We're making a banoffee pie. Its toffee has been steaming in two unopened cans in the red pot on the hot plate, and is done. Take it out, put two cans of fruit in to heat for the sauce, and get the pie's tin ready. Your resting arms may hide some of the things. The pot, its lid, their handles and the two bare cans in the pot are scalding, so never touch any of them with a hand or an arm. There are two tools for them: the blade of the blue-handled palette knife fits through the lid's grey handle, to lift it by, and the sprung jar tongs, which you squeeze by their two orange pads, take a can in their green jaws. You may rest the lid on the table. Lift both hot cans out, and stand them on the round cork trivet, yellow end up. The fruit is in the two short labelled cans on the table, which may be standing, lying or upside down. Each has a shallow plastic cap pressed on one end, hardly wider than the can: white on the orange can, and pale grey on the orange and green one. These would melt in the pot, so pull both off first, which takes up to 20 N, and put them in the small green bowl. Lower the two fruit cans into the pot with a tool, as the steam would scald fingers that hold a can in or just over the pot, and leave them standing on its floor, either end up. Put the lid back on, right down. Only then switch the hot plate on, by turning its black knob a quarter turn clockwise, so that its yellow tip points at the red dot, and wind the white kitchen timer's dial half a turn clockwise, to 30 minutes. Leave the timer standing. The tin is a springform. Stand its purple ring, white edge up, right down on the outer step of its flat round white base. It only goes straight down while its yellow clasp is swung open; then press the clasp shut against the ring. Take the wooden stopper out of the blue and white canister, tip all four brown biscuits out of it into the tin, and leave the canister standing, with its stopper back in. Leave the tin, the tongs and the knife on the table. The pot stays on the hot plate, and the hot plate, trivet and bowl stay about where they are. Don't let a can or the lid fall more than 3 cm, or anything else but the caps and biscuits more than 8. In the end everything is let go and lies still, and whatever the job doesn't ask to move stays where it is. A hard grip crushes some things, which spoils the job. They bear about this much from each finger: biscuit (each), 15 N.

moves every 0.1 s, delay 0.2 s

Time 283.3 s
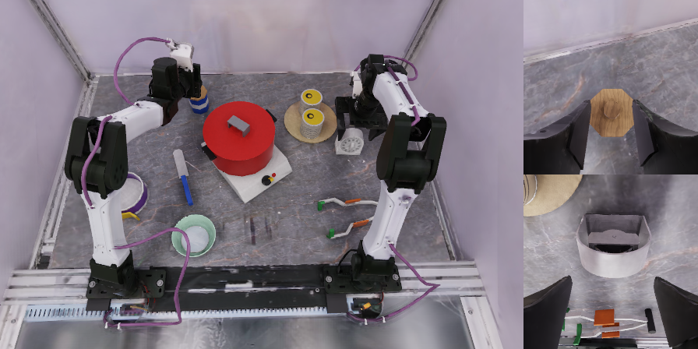C562 R573705391498599515600502498087 L447692438520534592598501478045

L501517499
L501518498
L501517498499501500500
L501517498
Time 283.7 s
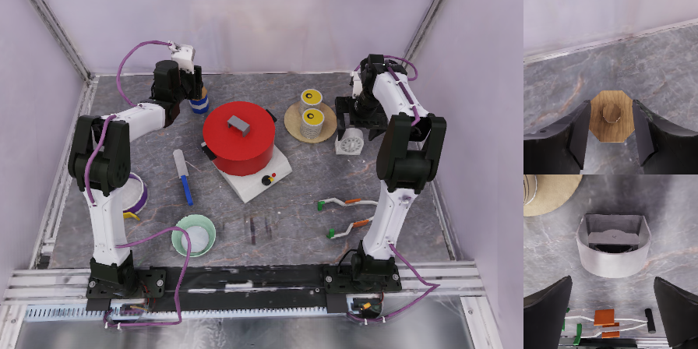C562 R573705391498599515600502498087 L447695439520533592598501478045

L501515497
L501512497
L501509497
L500507496
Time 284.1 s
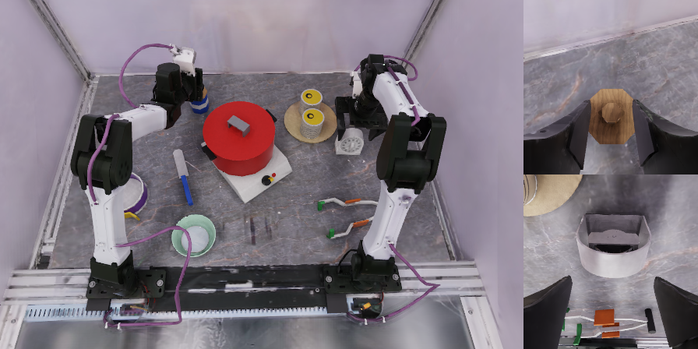C562 R573705391498599515600502498087 L448697440520534592598501478045

L500508496
L500508496
L500507496
L501504498
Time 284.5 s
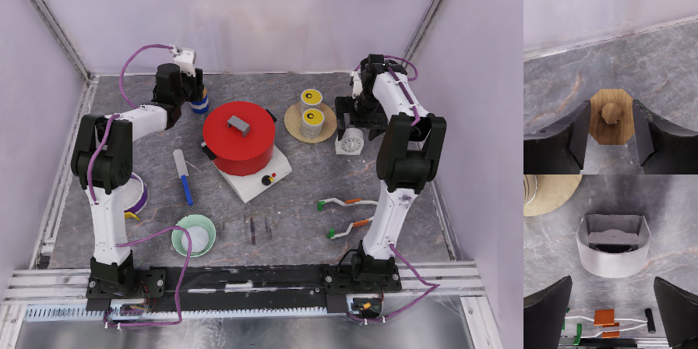C562 R573705391498599515600502498087 L448698440520533592598501478045

hold
hold
hold
hold
